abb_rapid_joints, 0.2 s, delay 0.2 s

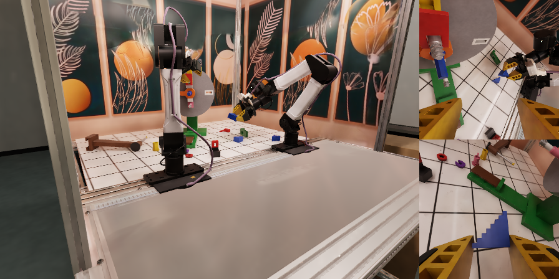R joints 9 58 28 -18 -49 -66, 227 -151 134, 34 79 -50, 91 -15 38, 35. L joints -24 89 99 -60 40 5, 298 55 327, 18 -78 -60, -75 -51 43, 59. Camera -667 608 328, 80 -54 -26, -55 -83 0
T_ROB_R: MoveAbsJ [8.8,57.6,27.7,-18.1,-48.5,-65.9], vmax, fine, tool0;
T_ROB_R: g_MoveTo 35.4;
T_ROB_L: MoveAbsJ [-23.9,89.2,98.6,-60.3,39.8,5.3], vmax, fine, tool0;
T_ROB_L: g_MoveTo 59.4;

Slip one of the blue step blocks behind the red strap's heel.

T_ROB_R: MoveAbsJ [15.9,59.4,34.2,-4.8,-50.1,-63.2], vmax, fine, tool0;
T_ROB_R: g_MoveTo 24.7;
T_ROB_L: MoveAbsJ [-24.3,95.6,106.9,-68.6,44.9,8.7], vmax, fine, tool0;
T_ROB_L: g_MoveTo 60.4;
